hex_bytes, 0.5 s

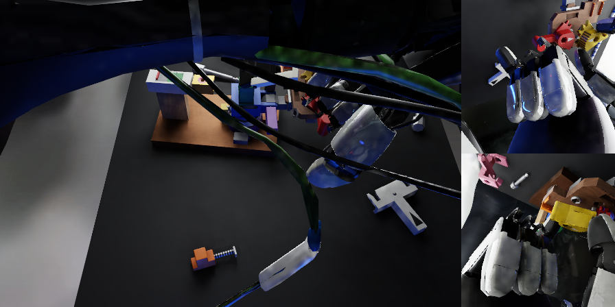R 114 359 385, -42 71 -56, 82 2 -57, 32, tips 40 100 68, 43 43 73, 23 74 4, 38 72 -9, 49 71 -26. L 91 343 223, -7 86 -50, 38 49 79, 43, tips 33 -107 76, 34 -38 78, 17 -76 7, 31 -76 -4, 42 -80 -24. Camera 463, -2 83 56, 100 3 0

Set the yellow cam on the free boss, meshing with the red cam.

8007FB804800800800FFF8008008008008008008008008008008008008008008008008008008008008007C0800800800800800800800800800800800800800800800
